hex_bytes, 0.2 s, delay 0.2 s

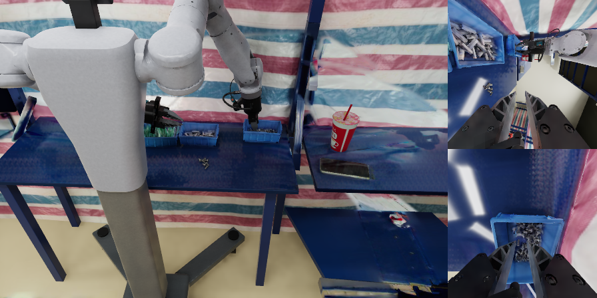R 123 755 1057, 17 98 1, 9 -2 100, 18. L -153 653 947, 96 26 -8, 26 -97 1, 17. Camera 800, 0 63 78, 100 0 0

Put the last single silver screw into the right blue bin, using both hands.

79F76356981C8067EBCBB800800800800800800CCB
